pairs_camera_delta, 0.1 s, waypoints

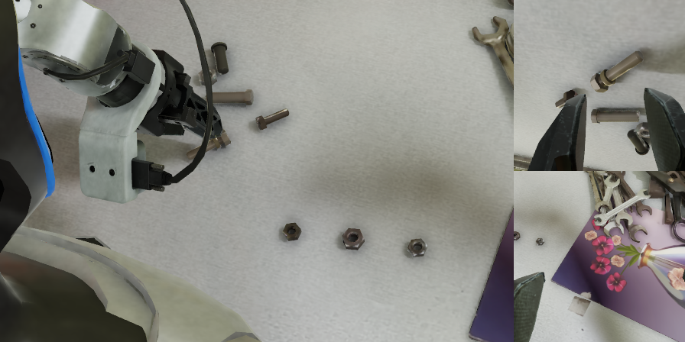R 222 73 508, 6 -42 91, 99 -10 -12, 82. L -52 -37 811, 45 32 83, -84 -15 51, 31. Camera 701, -17 -49 -85

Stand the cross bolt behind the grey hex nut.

R: position x=+0 y=+0 z=+0 | L: position x=-3 y=+6 z=-1 rotation rx=+10.3 ry=+10.0 rz=+11.3 grip=-4
